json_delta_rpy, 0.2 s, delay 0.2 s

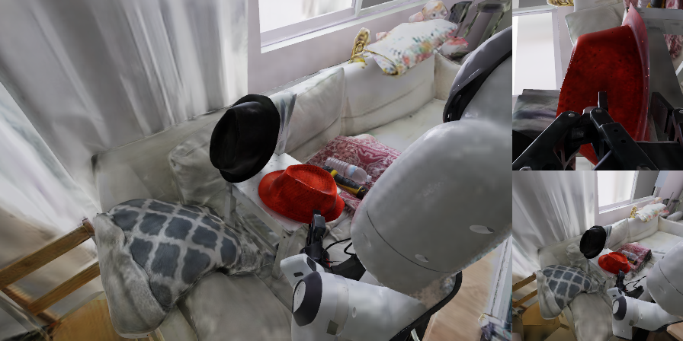R 460 166 253, 53 -84 -9, 6 14 -99, 42. Camera 262 567 847, 53 -51 -68, -73 -68 -6

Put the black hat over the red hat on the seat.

{"arm": {"position": {"x": -0.7, "y": 0.1, "z": 0.1}}}
